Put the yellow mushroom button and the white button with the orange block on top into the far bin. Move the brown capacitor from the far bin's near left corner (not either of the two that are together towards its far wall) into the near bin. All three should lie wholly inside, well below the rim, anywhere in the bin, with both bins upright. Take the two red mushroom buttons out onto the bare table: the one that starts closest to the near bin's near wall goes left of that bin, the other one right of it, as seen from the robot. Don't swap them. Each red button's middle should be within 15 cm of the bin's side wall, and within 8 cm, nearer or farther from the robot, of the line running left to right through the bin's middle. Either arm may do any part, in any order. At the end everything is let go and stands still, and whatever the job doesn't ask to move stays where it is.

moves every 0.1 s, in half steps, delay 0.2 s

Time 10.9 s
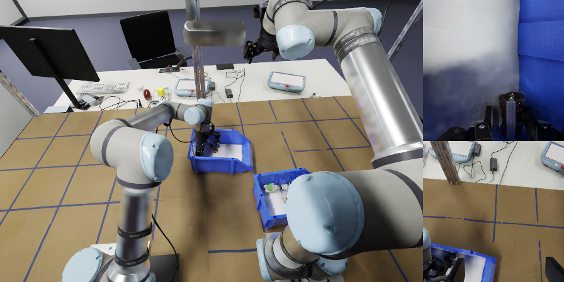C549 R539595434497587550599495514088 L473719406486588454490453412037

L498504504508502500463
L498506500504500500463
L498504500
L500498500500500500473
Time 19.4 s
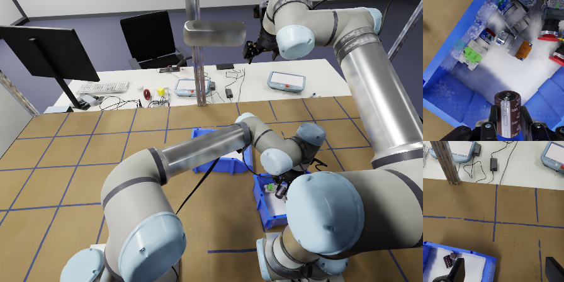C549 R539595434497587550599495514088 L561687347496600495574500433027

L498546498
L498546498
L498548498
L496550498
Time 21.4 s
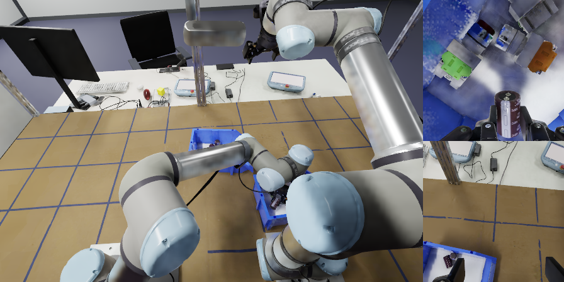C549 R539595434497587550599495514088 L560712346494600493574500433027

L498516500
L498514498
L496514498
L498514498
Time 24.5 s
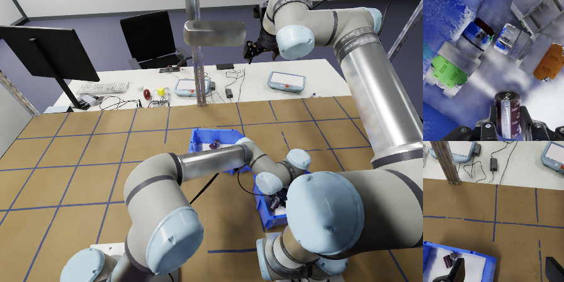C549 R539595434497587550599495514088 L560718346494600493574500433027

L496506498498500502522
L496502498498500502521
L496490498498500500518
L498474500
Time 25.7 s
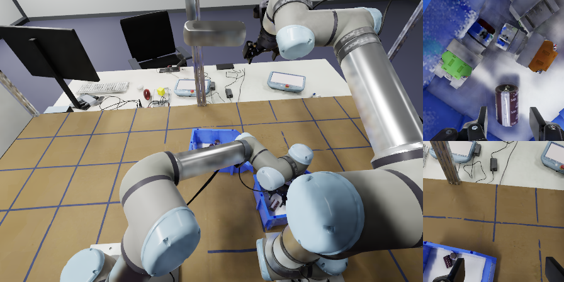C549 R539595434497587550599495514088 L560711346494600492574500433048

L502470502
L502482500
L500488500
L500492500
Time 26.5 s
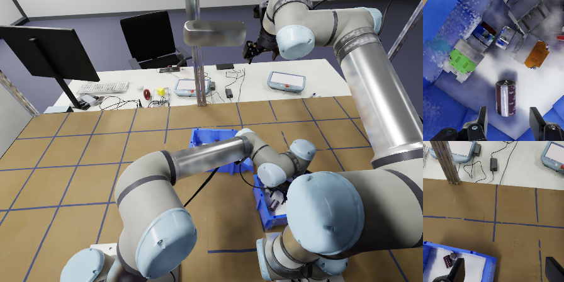C549 R539595434497587550599495514088 L560706347494600493575500433048

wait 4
L500500500
L504496500502492500500
L510492498504484500500
L518484499506472500500
L524478499508460500500
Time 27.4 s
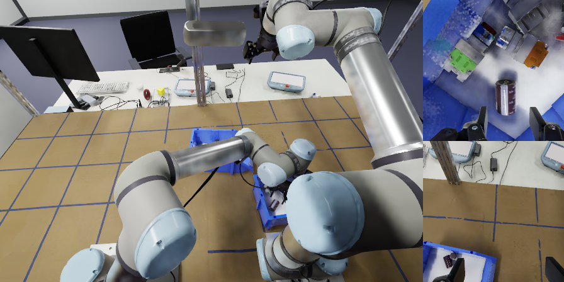C549 R539595434497587550599495514088 L560705347494600493575500434048

L530472497508448500500
L536468496508438498500
L540466496510432498500
L542462494510426498500
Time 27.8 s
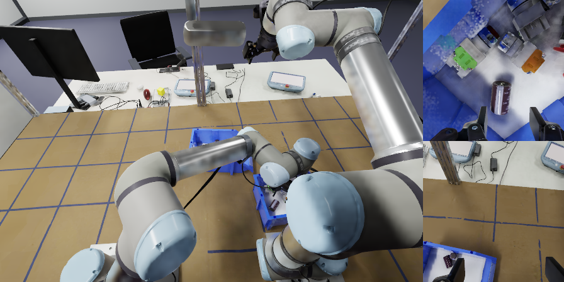C549 R539595434497587550599495514088 L563702347495600496584501446048

L544460494510422496500
L544460492510420496500
L545460490510420496500
L543460490508422494500
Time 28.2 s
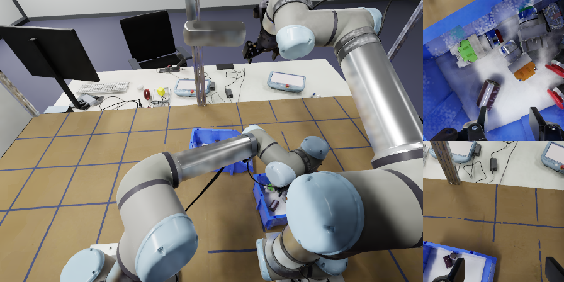C549 R539595434497587550599495514088 L568697346497600499596502474048

L541462490508428494500
L537466490506434494500
L530470491504442496500
L524478493504452496500
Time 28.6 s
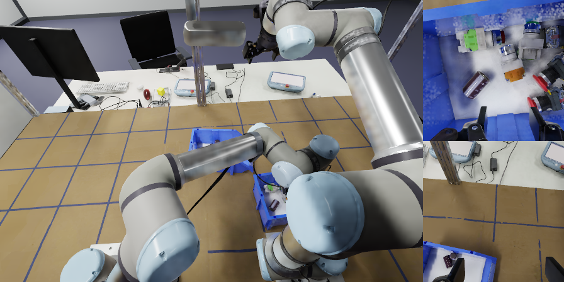C549 R539595434497587550599495514088 L573692345499600502600500506048

L518484495502466498500
L512492497502478498500
L506498498500488500500
L504502498500494500500
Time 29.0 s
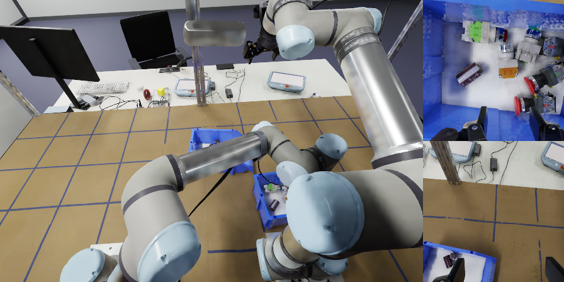C549 R539595434497587550599495514088 L576688344501600504596498527048

L502504500
L500504500
L500504500
L500504500
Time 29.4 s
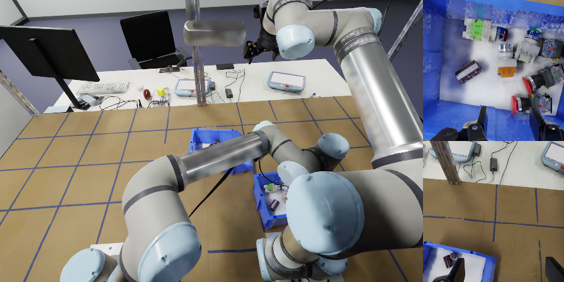C549 R539595434497587550599495514088 L577687344501600505595498531048

hold
hold
hold
hold
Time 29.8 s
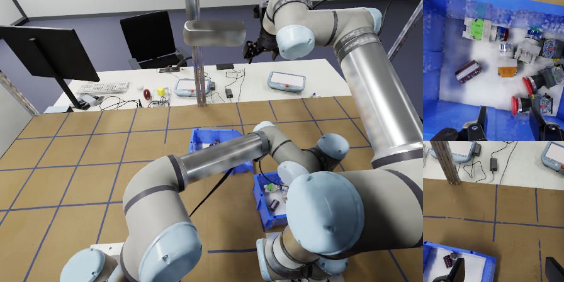C549 R539595434497587550599495514088 L577688344501600504595498531048

hold
L500510504
L500522508
L499532512
L497542516
L497546518
L497548518500498502500
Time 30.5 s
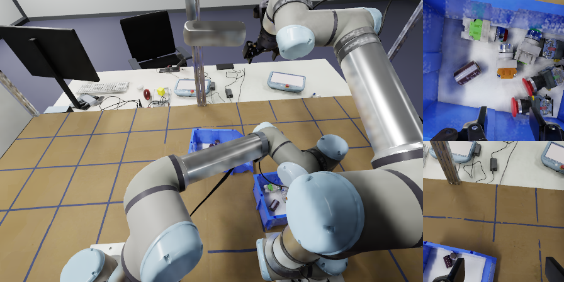C549 R539595434497587550599495514088 L577690344501600505595498530048

L497548518
L497544516
L497544516
L499544516
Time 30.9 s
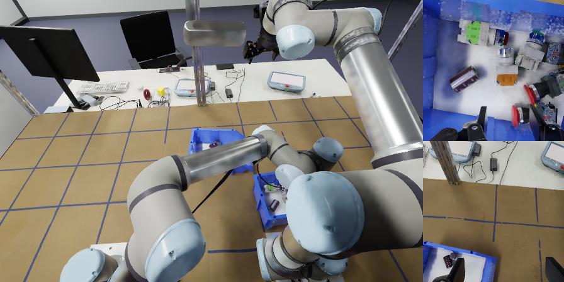C549 R539595434497587550599495514088 L577695346500600504595498531048

L499546516
L499548516
L497548516
L497548514
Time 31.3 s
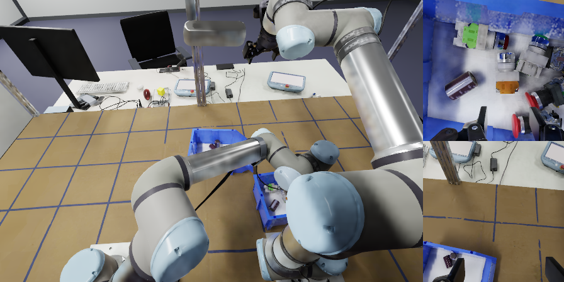C549 R539595434497587550599495514088 L577700348500600504595499531048

L497544514
L497542514
L497536512
L498532510
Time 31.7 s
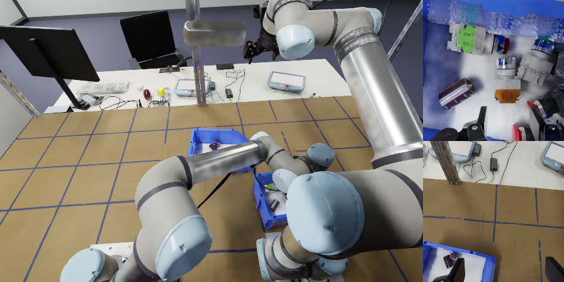C549 R539595434497587550599495514088 L577706350500600504595499531048

L498530508
L498528508
L498526506
L498524506
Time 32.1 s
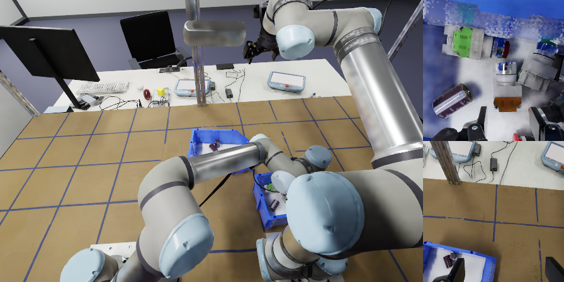C549 R539595434497587550599495514088 L577710351500600505595499531048

L498522506
L498518506
L498516504
L500516504
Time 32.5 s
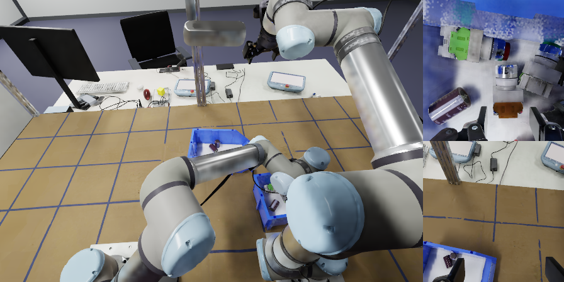C549 R539595434497587550599495514088 L577712351500600505595499531048

L500514502
L498514502
L498514502
L498512502
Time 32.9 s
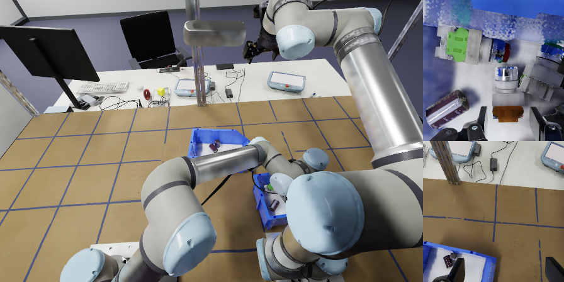C549 R539595434497587550599495514088 L577714352500600505595499531048

L498512504
L498512504
L498510504
L498510502
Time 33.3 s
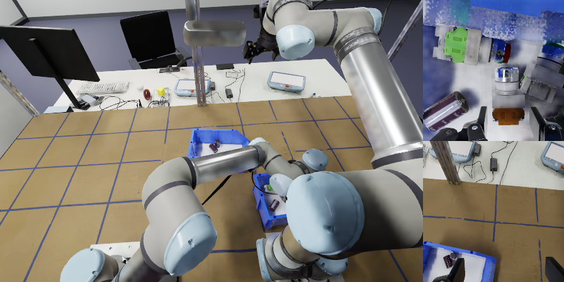C549 R539595434497587550599495514088 L577715352500600505595499531048

L498510502
L498510502
L498510502
L498510502
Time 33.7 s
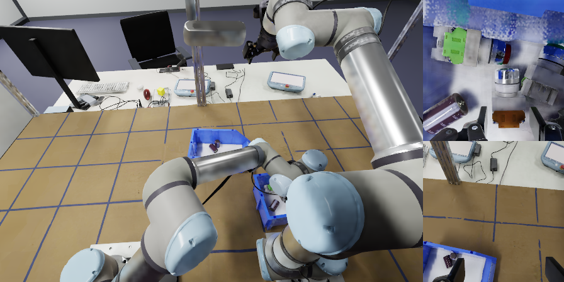C549 R539595434497587550599495514088 L577716352500600505595499531048

L498510502
L498510502
L498508502
L500506502
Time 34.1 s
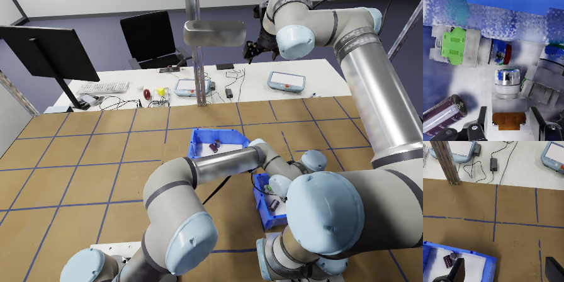C549 R539595434497587550599495514088 L577717352500600505595499531048

L500504502
hold
hold
hold
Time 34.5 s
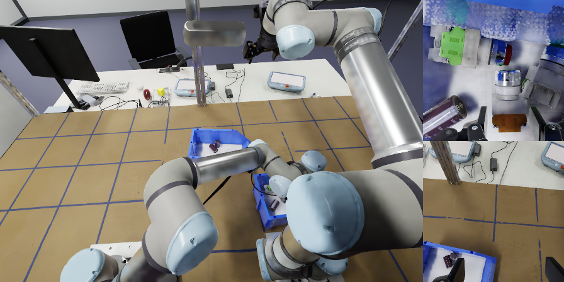C549 R539595434497587550599495514088 L577718352500600504595499531048

hold
hold
L500498500500498500460
L500498500500498500460
L500498500500498500460
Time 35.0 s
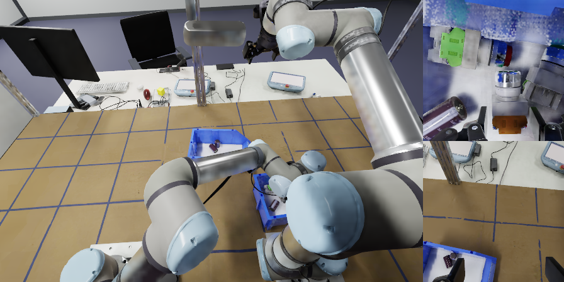C549 R539595434497587550599495514088 L577718352500600504595499531048

hold
L498496498500500500463
L498494498500500500463
L498482496500500500463
